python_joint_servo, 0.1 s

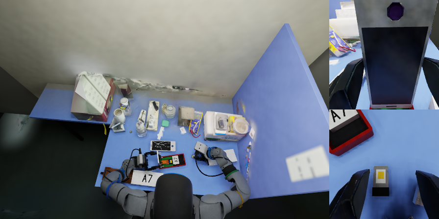R joints -37 -57 41 2 28 27 47, 285 -141 44, 21 55 -81, 93 -36 0, 53. L joints -29 61 -80 21 -75 -62 -56, 214 78 103, 21 -97 11, -98 -22 -1, 64. Camera 6 42 1026, 50 2 -87, 8 -100 2
right.servo_j([-0.651, -0.992, 0.723, 0.042, 0.492, 0.480, 0.825])
right.gripper.move(0.053)
left.servo_j([-0.514, 1.063, -1.392, 0.374, -1.310, -1.083, -0.970])
left.gripper.move(0.064)

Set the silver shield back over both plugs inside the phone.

right.servo_j([-0.630, -1.010, 0.678, 0.098, 0.523, 0.448, 0.822])
right.gripper.move(0.054)
left.gripper.move(0.052)
